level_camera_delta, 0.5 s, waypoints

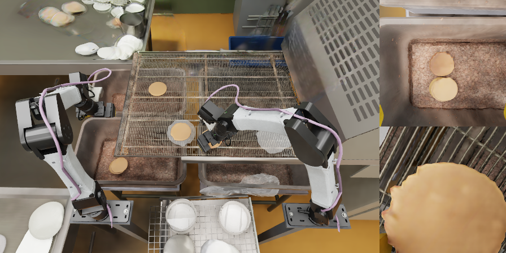R 80 832 445, -13 97 21, 84 0 54, 94. L -409 809 567, -1 95 33, 100 1 2, 94. Camera 845, -2 85 52, 100 2 0

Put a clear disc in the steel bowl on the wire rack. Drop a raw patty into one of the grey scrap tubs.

R560440490497511498493 L630460470498543500501
